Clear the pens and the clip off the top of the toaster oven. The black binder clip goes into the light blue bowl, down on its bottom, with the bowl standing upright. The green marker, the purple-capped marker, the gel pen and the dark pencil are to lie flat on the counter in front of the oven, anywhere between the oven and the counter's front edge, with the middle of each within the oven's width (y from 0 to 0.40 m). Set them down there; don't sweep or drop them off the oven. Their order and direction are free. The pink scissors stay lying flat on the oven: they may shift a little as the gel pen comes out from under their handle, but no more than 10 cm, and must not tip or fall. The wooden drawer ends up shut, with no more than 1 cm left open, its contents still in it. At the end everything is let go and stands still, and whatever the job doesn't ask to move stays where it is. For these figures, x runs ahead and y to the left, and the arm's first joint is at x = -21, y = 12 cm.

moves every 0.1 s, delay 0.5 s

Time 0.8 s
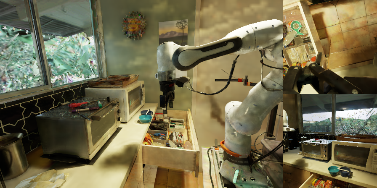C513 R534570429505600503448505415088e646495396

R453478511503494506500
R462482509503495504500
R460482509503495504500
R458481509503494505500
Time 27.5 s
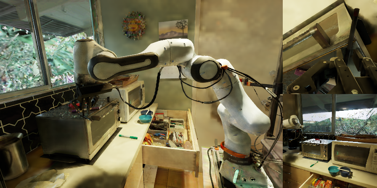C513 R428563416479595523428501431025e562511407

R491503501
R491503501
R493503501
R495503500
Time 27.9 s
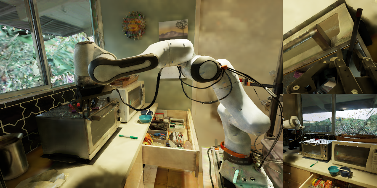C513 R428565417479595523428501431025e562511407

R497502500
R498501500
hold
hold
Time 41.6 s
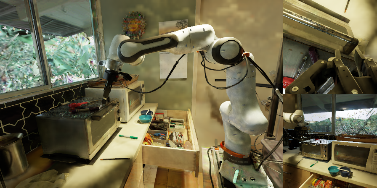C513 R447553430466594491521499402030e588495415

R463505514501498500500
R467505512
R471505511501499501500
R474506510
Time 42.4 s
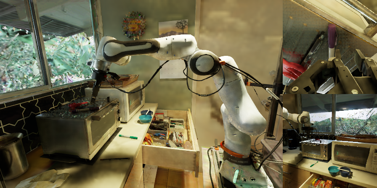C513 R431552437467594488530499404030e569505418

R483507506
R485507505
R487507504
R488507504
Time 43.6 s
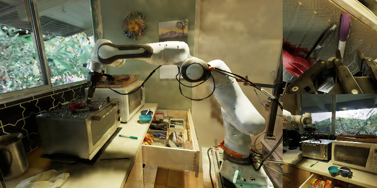C513 R423554440466593489532500405030e561512421

R503501500
R503501500
R503501500
R502500500
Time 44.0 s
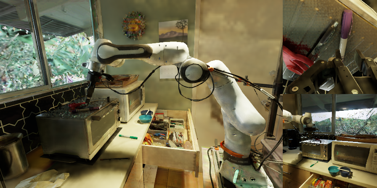C513 R422554440465593489532500405030e561513421

R502500500
R502500500
R502500500
R502500500
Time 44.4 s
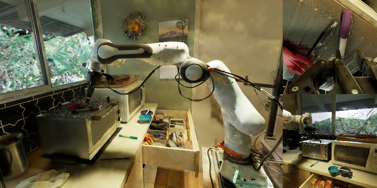C513 R422554440466593489531500405030e561513421

R499510499
R496517498
R493522498
R490521498
R489516500
R488514500
R487512501
R487512501
R486512501
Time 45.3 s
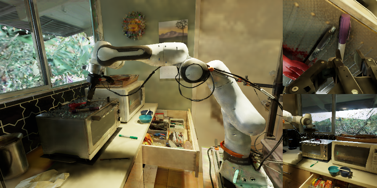C513 R423558439468594488531498405030e561513421

R486512501
R486512501
R487510501
R488507501
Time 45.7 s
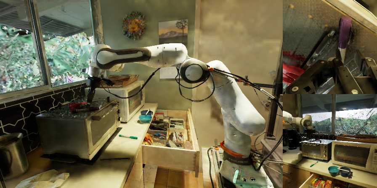C513 R423561439468594488531498405030e560514421

R489504501
R490503501
R490502501
R490502501
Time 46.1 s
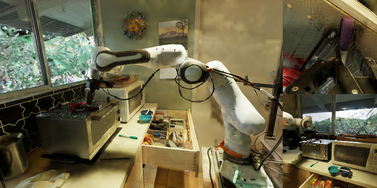C513 R421564439468594487531498405030e560514421

R492503501
R494503502
R496502502
R498501503
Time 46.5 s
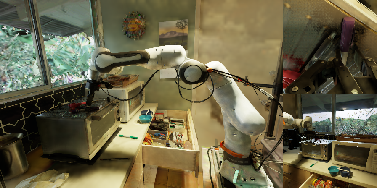C513 R421565439468594488531498405030e559515421

R499501502
R499501502
R499501502
R499501502
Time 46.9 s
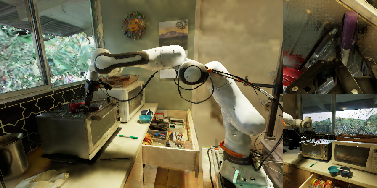C513 R419565438466593488531499405030e559515420

R499501502
hold
hold
hold
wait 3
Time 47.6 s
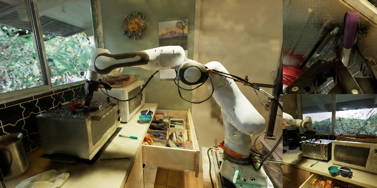C513 R419565439466593489531500405030e558515420

R501501500499500499469
R501501500499500499469
R502501500499500499471
R502501500499500499481
R505493499499500499488
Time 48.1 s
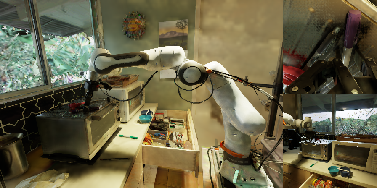C513 R418565439466593489531500405030e558516420

R507484499499500499488
R515470497499500499488
R520457496
R519460496
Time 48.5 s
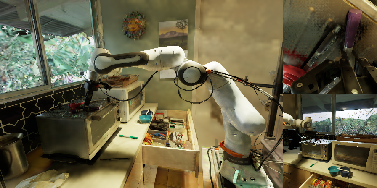C513 R418565439465593489531500405012e558516420

R517468496
R513479497
R510488497
R509492498
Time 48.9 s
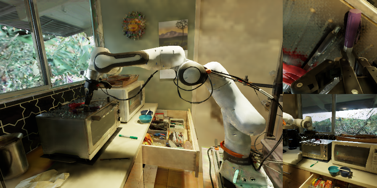C513 R419563439466594489531500405012e558516421

R508492498
R507493498
R506495498
R504499498
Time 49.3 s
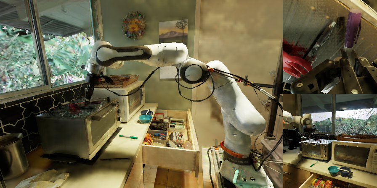C513 R421556439466593489532500405012e560514420

R502501498
R500502498
R499502499
R498501500
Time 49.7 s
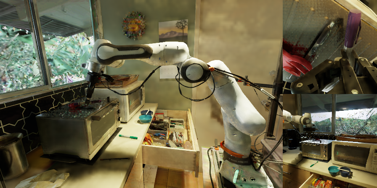C513 R423554439466593489531500405012e561513420

R497500501
R497499501
R497499501
R497499500
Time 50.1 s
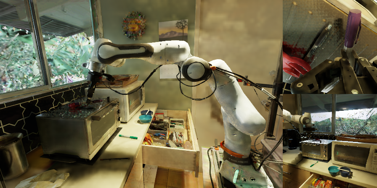C513 R424554438467594488531499405012e562512420

R497499500
R497499500
R498499501
hold
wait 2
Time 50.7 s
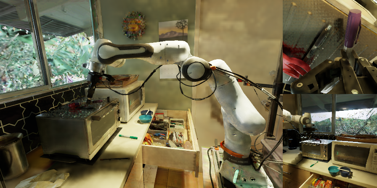C513 R424554438467594488531499405012e562512420

R514500496500501500490
R528500492500503500490
R537500489500504500490
R548500484500504499490
R556500482500505499490
R561502481500505499490
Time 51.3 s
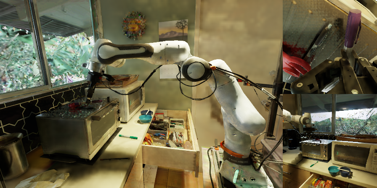C513 R424554438466593488531499405012e563511420

R553504485500505499490
R554505485499505499490
R554505486499505499490
R556505485499506500490
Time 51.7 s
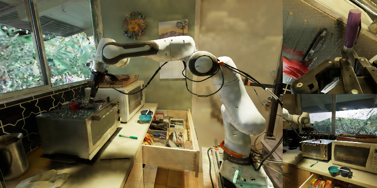C513 R430553436465593490528500404012e570505418

R548504488500505500490
R549508488500505500490
R550513488500505500490
R552518488499506500490
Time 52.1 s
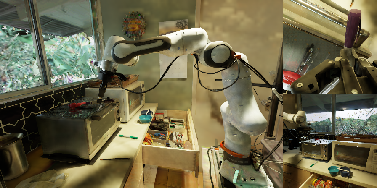C513 R443553432465593492523500403012e584496415

R543515491499505500490
R537524494499505501490
R531532498500505501490
R529542500500506501490
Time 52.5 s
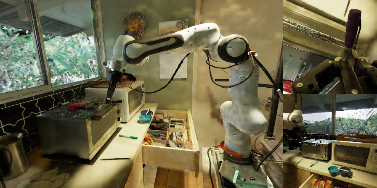C513 R455554429465594493519500402012e597492414

R523536501499505500490
R515537503499505500490
R509538506499506500490
R504543509499506500490
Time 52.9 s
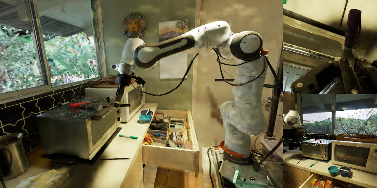C513 R466558426465593495515500401012e607489412

R502537509500505500490
R498540510500506500490
R495542511500506500490
R494547512499507500490
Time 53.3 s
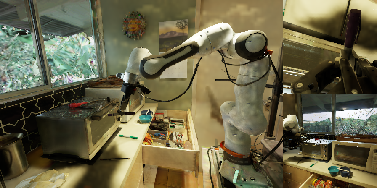C513 R471570426465593496511500401012e610489412

R494540511499506500490
R492542511499506500490
R490543510499506500490
R489547511499507500490
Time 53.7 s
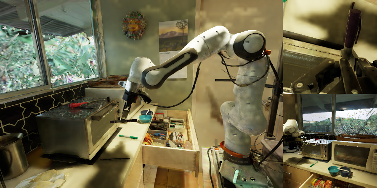C513 R472581427464593498506500400012e608489412

R490540509499506499490
R489541510499506499490
R487542510499507500490
R486545511499507500490
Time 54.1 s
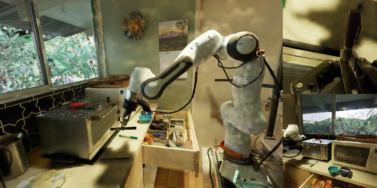C513 R470593430464593500502500400012e602490413

R487539510499506500490
R489537510499505499490
R489532509499505500490
R489527508499504500490
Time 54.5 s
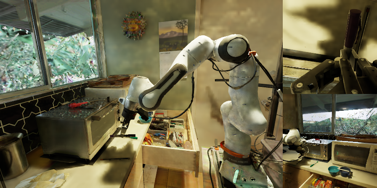C513 R468605431464593501497500400012e594492414

R489524507499504500490
R490521506499503500490
R491518506499503500490
R492515506
